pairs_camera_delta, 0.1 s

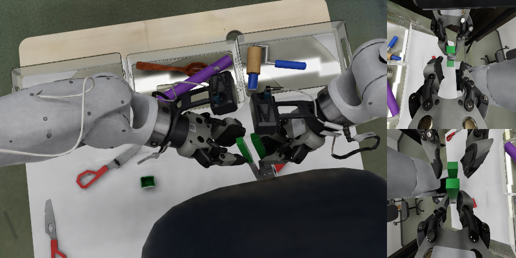R 130 48 836, -63 51 58, -6 -78 62, 17. L 79 36 814, 87 26 42, 6 78 -62, 36. Camera 1117, 0 -16 -99

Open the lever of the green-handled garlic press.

R: position x=+0 y=+0 z=+0 rotation rx=+0.0 ry=+0.0 rz=-0.1 grip=-17 | L: position x=+4 y=+0 z=+1 rotation rx=+0.0 ry=+0.4 rz=-0.5 grip=-36
